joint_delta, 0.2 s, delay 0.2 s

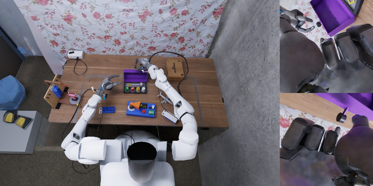R joints -6 -21 -54 -68 -27 -11 17, 751 21 168, 16 33 -93, -99 5 -15, 39, tips -60 -140 229, -58 -188 232, -21 -142 134, -1 -145 130, 17 -146 120. L joints 50 40 24 -85 -33 -10 -4, 606 159 162, 15 -97 -20, 90 22 -38, 83, tips -87 122 215, -91 224 213, -35 150 115, -16 152 116, 7 158 113. Camera -142 16 1306, 49 -2 -87, 0 -100 2

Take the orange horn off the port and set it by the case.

R444404539314501397556487t503495499i501504499 L502569513426553541491488t502505501i502494502
